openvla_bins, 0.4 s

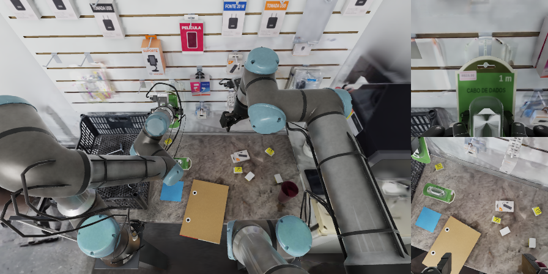R 121 -38 788, -3 45 89, 95 -26 17, 88. L -165 -133 1028, -1 -30 95, 100 0 1, 44. Camera 1162, 0 -55 -83

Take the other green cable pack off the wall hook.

128 128 128 128 128 128 255 127 130 117 127 128 128 10
